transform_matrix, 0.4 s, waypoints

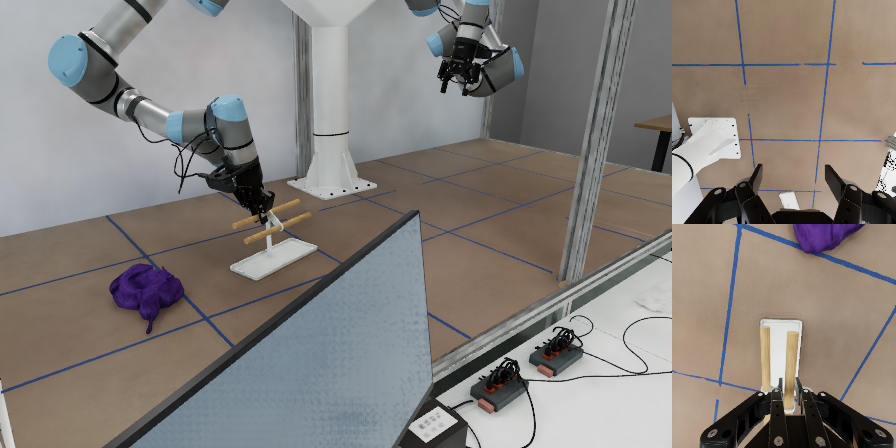R 426 -559 126, -6 25 -97, -96 -26 0, 23. L 416 189 380, 0 -25 -97, 100 -1 0, 88. Camera 1514 -1150 599, -73 57 -37, 61 79 0
right matrix: 0.255 -0.965 -0.063 0.426 -0.933 -0.262 0.247 -0.559 -0.255 -0.004 -0.967 0.126; gripper: 0.023
left matrix: 0.010 1.000 -0.003 0.416 0.967 -0.010 -0.254 0.189 -0.254 -0.001 -0.967 0.380; gripper: 0.088

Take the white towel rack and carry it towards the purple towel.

right matrix: 0.254 -0.965 -0.063 0.425 -0.933 -0.262 0.247 -0.561 -0.255 -0.004 -0.967 0.129; gripper: 0.036
